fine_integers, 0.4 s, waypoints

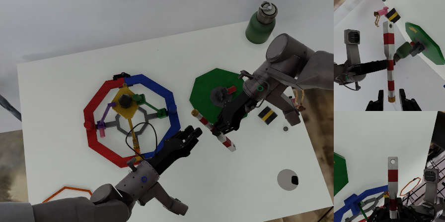R 351 -138 120, -30 61 -73, -82 23 53, 14. L 351 -74 146, 53 -84 -12, 46 40 -79, 29. Camera 156 33 960, 31 -6 -95, -21 -98 0
35109,-13839,12031,-15398,24047,11127,1395,35124,-7421,14620,830,19067,-13975,2867

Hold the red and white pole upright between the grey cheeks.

35102,-13817,12027,-15421,24035,11127,0,36730,-9862,14331,893,19067,-14111,2510
